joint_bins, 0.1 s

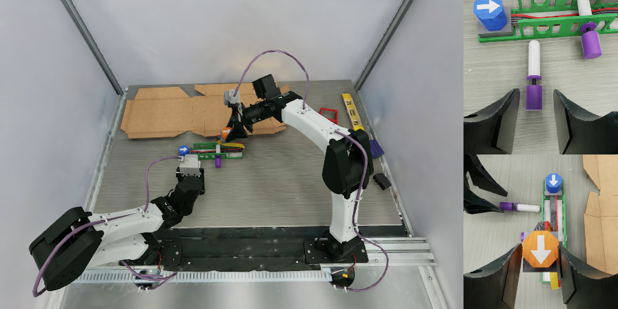R joints 28 116 100 -35 -56 -41, 370 42 174, -8 90 -44, 100 5 -8, 38. L joints -48 66 14 20 -39 -22, 257 167 55, 90 -6 -43, -7 -100 1, 40. Camera -112 24 853, 50 1 -87, -1 -100 -2

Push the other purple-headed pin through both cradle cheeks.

131 131 131 131 130 132 0 128 128 128 128 128 128 111
